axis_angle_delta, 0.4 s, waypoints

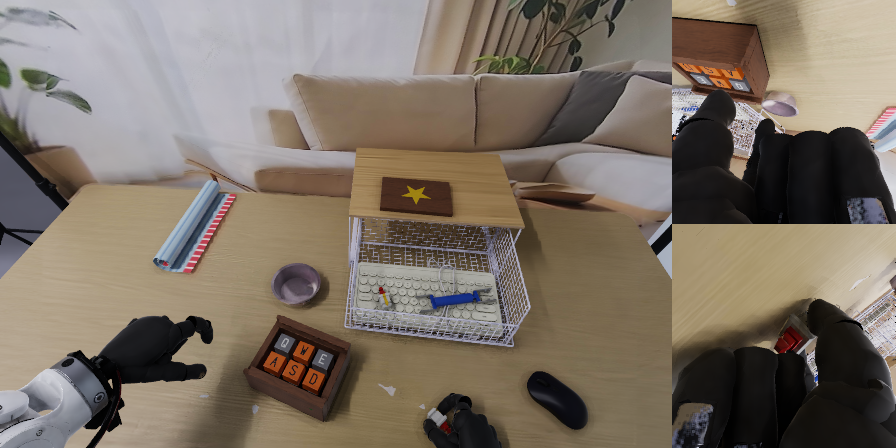R 306 -196 13, 68 63 -38, -63 76 14, 19, tips 5 -130 205, 12 -153 196, -20 -127 106, -7 -125 94, 13 -116 90. L 352 202 150, 4 -71 -71, 100 5 1, 36, tips -22 131 208, -3 173 204, -19 130 106, -5 129 94, 12 123 88. Camera 93 -24 719, 70 1 -72, 1 -100 -1

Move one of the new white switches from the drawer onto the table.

right position: 0.0 0.1 3.3; rotation: 0.04 1.00 0.04 0.1; gripper: 0.0; thumb: 0.0 0.0 0.0
left position: 0.0 0.0 0.0; rotation: 0.37 -0.67 0.65 0.1; gripper: 3.5; thumb: 0.0 0.0 0.0
